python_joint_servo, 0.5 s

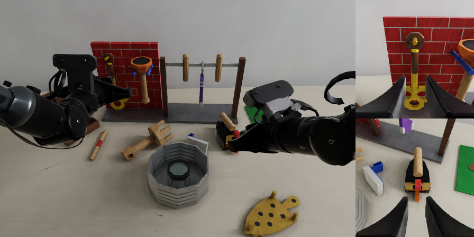R joints 18 102 -37 -1 -18 1, 387 -170 101, 73 25 -64, 32 -95 0, 20. L joints -23 119 -59 -25 -47 14, 524 164 161, 98 -6 -19, -6 -100 -1, 23. Camera 5 -20 452, 78 1 -62, 0 -100 -2
right.servo_j([0.310, 1.774, -0.647, -0.024, -0.308, 0.025])
right.gripper.move(0.020)
left.servo_j([-0.397, 2.082, -1.028, -0.437, -0.819, 0.239])
left.gripper.move(0.023)

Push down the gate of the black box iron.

right.servo_j([0.299, 1.845, -0.692, -0.037, -0.337, 0.032])
left.gripper.move(0.024)
